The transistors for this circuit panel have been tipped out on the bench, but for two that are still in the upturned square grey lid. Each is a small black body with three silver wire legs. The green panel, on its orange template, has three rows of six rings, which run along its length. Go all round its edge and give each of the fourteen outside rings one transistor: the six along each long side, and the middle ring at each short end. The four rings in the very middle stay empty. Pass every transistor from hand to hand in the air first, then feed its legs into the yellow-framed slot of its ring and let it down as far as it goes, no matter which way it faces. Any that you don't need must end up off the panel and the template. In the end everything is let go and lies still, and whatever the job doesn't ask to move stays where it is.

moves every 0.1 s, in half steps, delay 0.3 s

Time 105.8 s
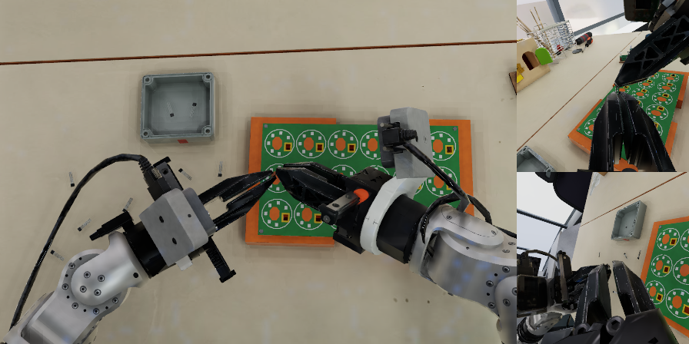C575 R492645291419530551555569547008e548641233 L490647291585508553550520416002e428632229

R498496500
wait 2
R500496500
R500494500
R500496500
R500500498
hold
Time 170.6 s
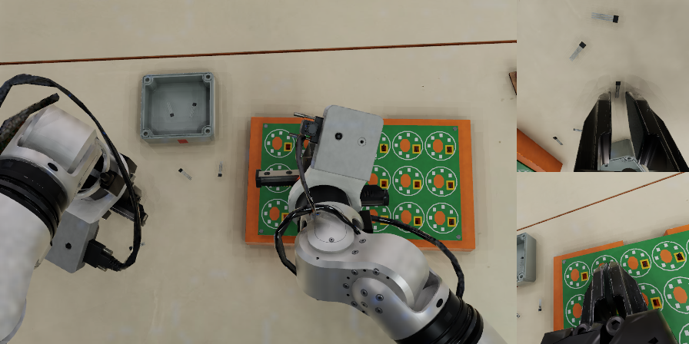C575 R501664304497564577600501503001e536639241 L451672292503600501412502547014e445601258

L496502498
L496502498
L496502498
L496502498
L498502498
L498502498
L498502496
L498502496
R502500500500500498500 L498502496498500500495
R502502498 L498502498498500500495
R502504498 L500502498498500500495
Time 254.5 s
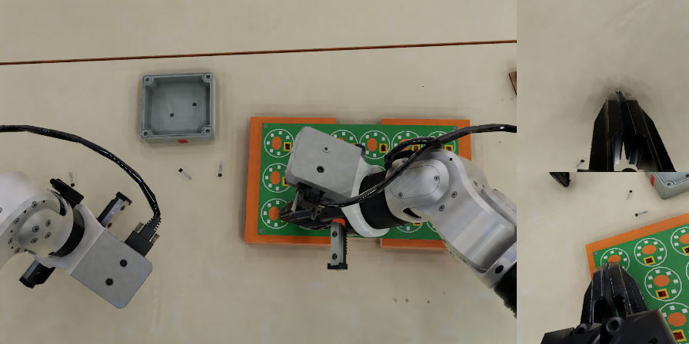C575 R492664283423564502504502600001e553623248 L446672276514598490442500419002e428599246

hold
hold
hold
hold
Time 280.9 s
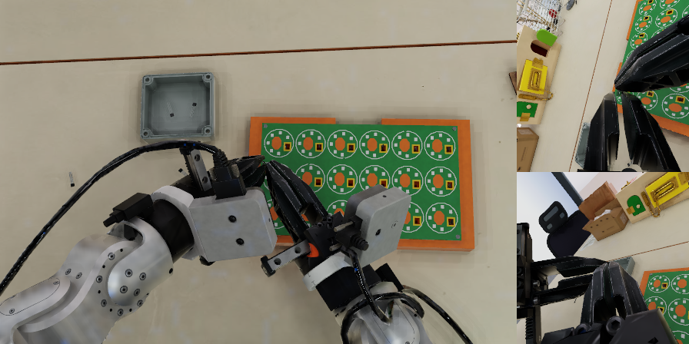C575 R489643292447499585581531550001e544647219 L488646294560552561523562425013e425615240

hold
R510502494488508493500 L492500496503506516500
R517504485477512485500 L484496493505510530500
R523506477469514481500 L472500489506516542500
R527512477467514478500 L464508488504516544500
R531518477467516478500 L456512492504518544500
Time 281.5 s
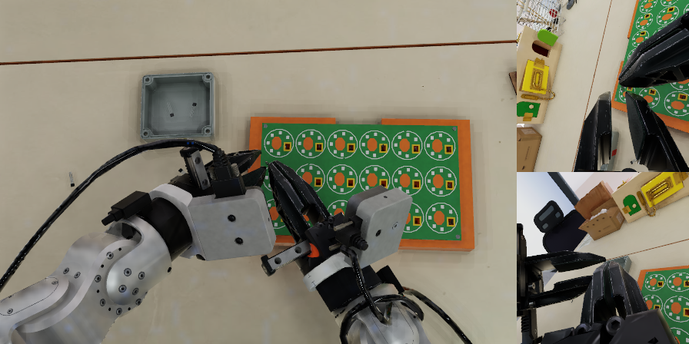C575 R491644292452506587584531544001e545647219 L487645294558554560516565426014e425613240

R535522480469516479500 L452514496504520542500
R537526482469518479500 L444518497502522542500
R537528484471518479500 L440520501502522542500
R535530486471520477500 L436522503502522542500
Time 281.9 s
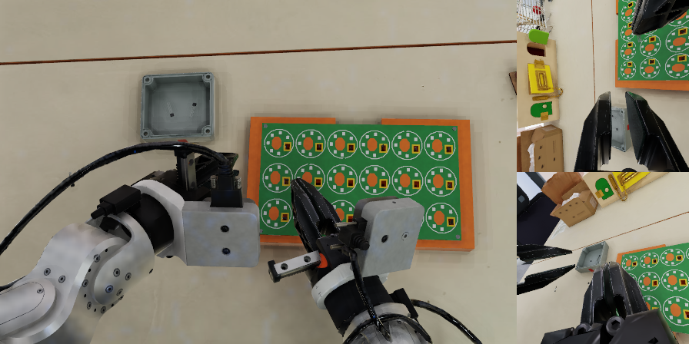C575 R497647288464530588592526529001e545646219 L480645293549566557490569428014e423607240

R535534488471520477500 L432522505500522542500
R531538489473520477500 L428524507500524542500
R528542491473522475500 L426526507498524540500
R520540495477520477500 L426530507496524540500
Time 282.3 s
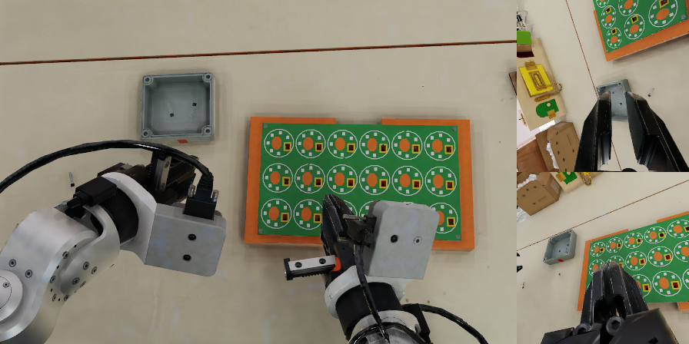C575 R503652286479546586597518515001e543647220 L470647294540575553467566432014e422603237

R512534497481516479500 L424532509496524540500
R508530496487510485500 L422534508496526540500
R502526496490504492500 L424534509494526540500
R500516498496500496500e484502493 L428536507492526540500
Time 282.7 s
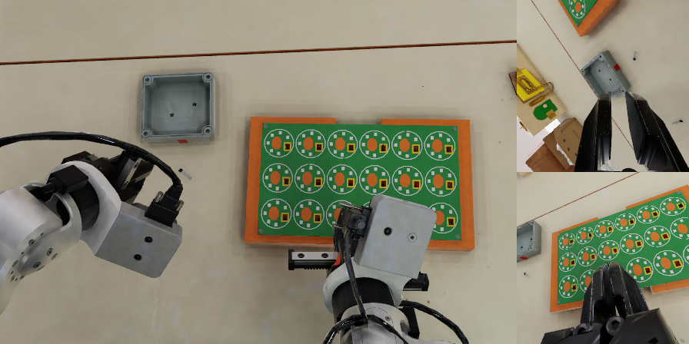C575 R508659285499561579600505497001e537648222 L457651296528584547440553441014e421601236

R496508500e482504491 L430536507492526538500
R498504500 L434538507490526538500
L440536505490526536500
L456526502493516526500
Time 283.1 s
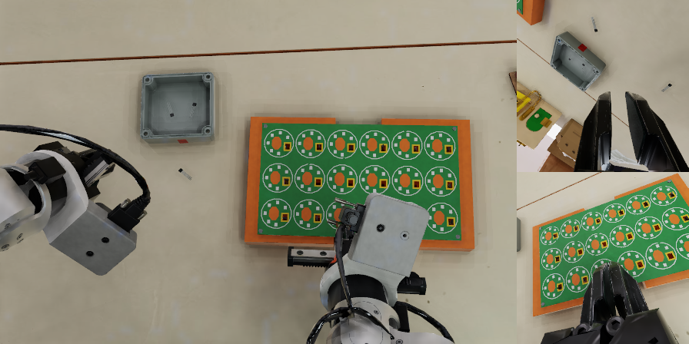C575 R509662285503564577600501495001e535648222 L446657298515590541420536452014e422601239

R496500500 L460524500491514524500
R496500498 L468524503491516522500
R496500498 L470524503491516524500
R496498500 L470522499493512522500
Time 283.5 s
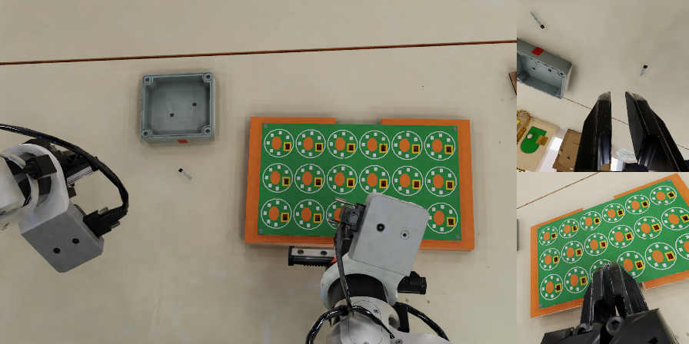C575 R509662285503564577600501495001e534648222 L439661299505593536409520463014e425602242

R496500500 L476518499493510518500
R496500500e486502495 L480516499493510516500
R494500500e486502495 L484514501495506512500
L484516499498502508500
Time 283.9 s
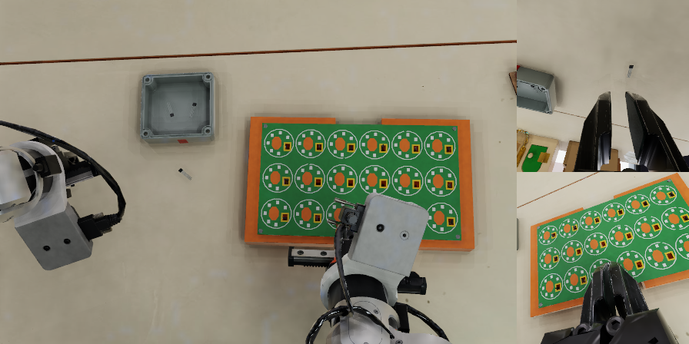C575 R509662285503564577600500495001e534648221 L436665299498595532404507473014e428603245

L486516499
L488514499
L490508500
L490504500
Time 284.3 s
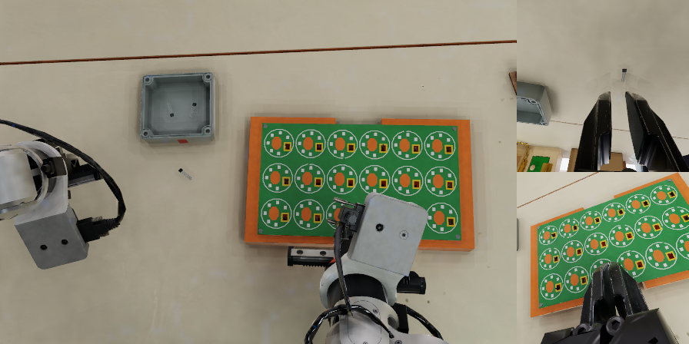C575 R509662285504564577600500495001e532648221 L435668299495595531403503477014e429604247

L490504498
L490504498
L492504498
L492502498
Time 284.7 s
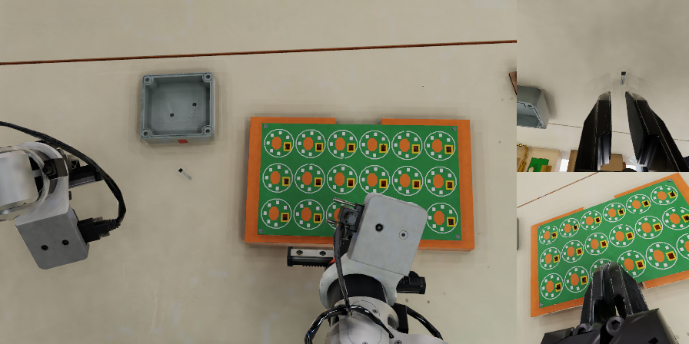C575 R509662285503564577600500495001e532648221 L434669300495595531403503477014e429605247

L492502498
L492502498
L492502498
L492502498
L492502498
L492502498
L492502498
L494502500
L494500500
R500502500 L490506498
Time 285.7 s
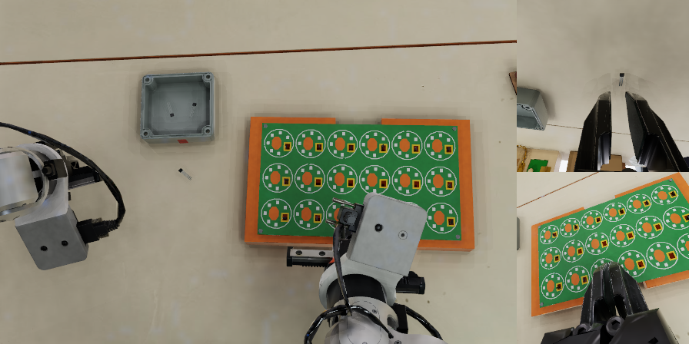C575 R509662285503564577600501496001e532648221 L434669299495595531403502476014e429605247

R498506500 L488510497498496502500
R498508500 L488510497498494502500
R502510500 L490510498
R502510500 L494510498
R504508500 L498512500
R504506500 L500512500
R504506500 L498508500
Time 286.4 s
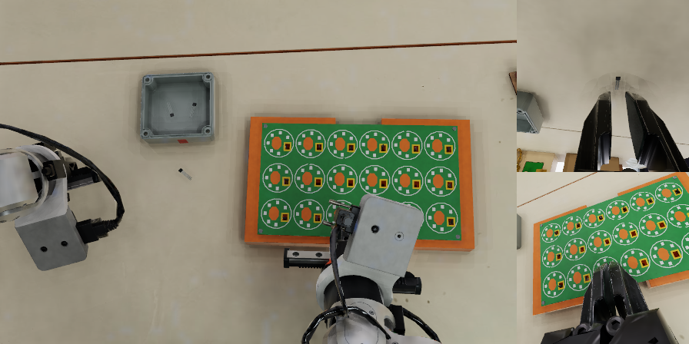C575 R508663285502564577600501496001e533648221 L433671299494595530403502475014e430606247

R504504500 L496504500
R504504500 L494502500
R504504500 L494502498
R504504500 L494502498
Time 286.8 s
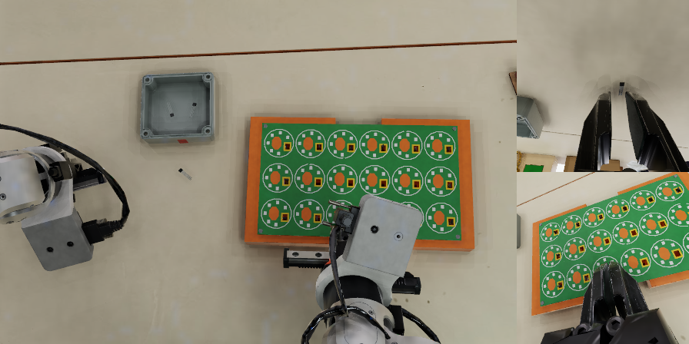C575 R508663285502564577600501496001e533648220 L434672299494595530403502475014e430607248

R504504500 L496502498
R504504500 L494502498
R502502500 L494502498
L496502498
L496502498
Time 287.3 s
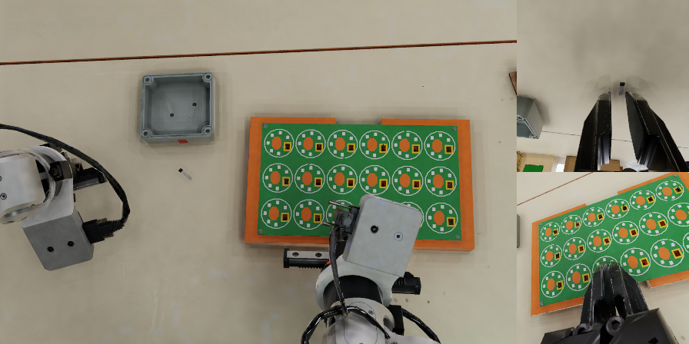C575 R508663285502564577600501496001e533648220 L434672300494595530403502475014e430607248

L494502498
L496502498
L496502498
R502502500 L494504498
R502502500 L496504498
L494504498
L494504498
L496504498
L496502498
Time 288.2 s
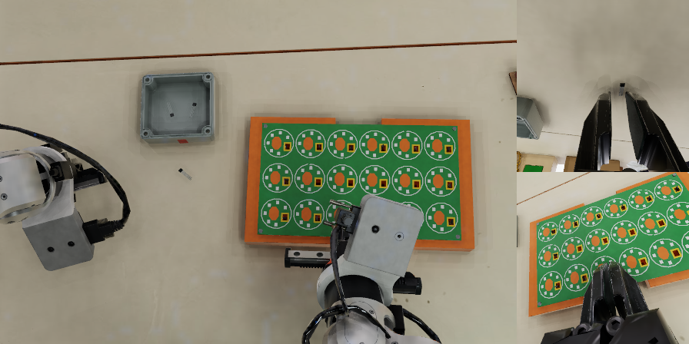C575 R508664285503564577600501496001e533648220 L434672300494595530403502474014e430607248

L496502498
L496502498
L494502498
L496502498
L496502498
L494502498
L496502498
L494502498
L494502498
R502502500 L494502498500498502495
R502504500 L496502498500498502495
R500506500 L496502498500500502495
R498506500 L494502498498500502495
R498506500 L494502498498498500495
R500506500 L492502496
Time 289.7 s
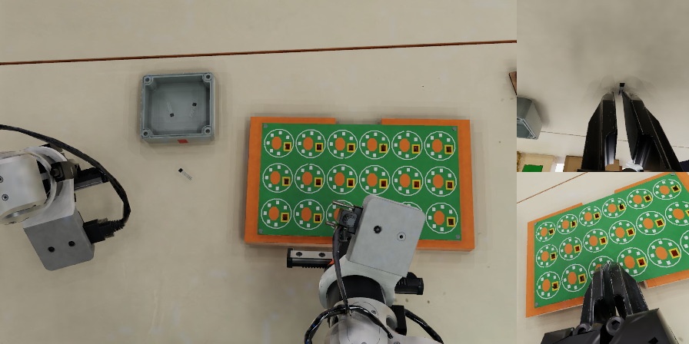C575 R509664285503564577600501495001e534648220 L434672300493595531403501474005e430607248

L494502498
L496502498
L494502498500500502505
L496502496
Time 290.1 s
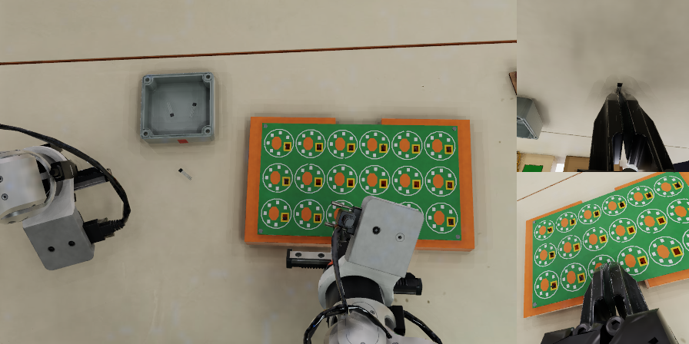C575 R509665285503564577600501496001e534648220 L434672300494595531403502474002e430607248

L496502496
L494502498
L492502498
L492502498
L494502498
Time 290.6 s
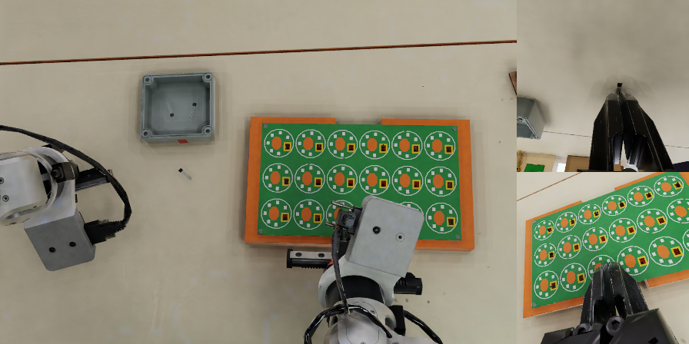C575 R509665285503564577600501496001e534648220 L434672300494595531403502475002e430607248

L494502498
L494502498
L494502498
L494502498
L494502498
L496502498
R500504500 L504480496502490492500
R498508500 L512458497505482482500
R498510500 L532448497509476468500
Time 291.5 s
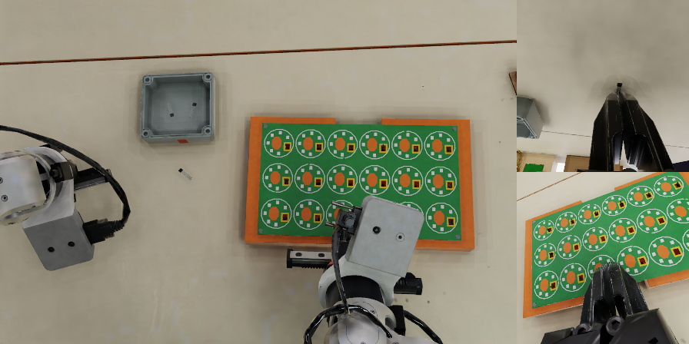C575 R509665285503564577600501496001e534648220 L434672300494595531403502475002e429606247

R500508500 L546450502514474465500
R500506500 L554452502514472463500
L560454501512472460500
R500502500500500500508 L566456501510472458500
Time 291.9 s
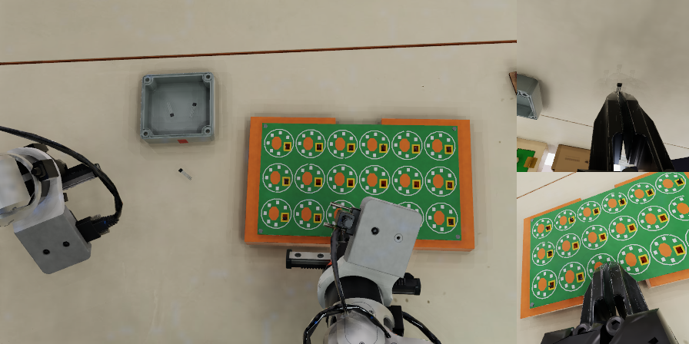C575 R508666285503564577600501496001e534648219 L434667298498594533407511464002e427604244

R500500500500500500508 L568456501510472458500
R500500498500500500506 L574458501510472458500
L576458499508472458500
R496476500506494506500 L576460497506474458500
